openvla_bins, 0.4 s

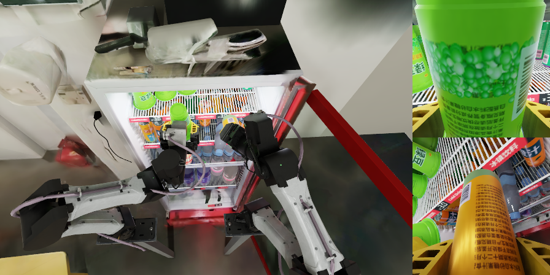R 89 -5 695, -29 -27 92, 78 49 39, 55. L -81 -39 708, 6 -86 51, 100 5 -3, 65. Camera 852, 0 -54 -84

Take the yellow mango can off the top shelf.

122 144 134 82 101 145 95 126 93 153 120 128 129 125
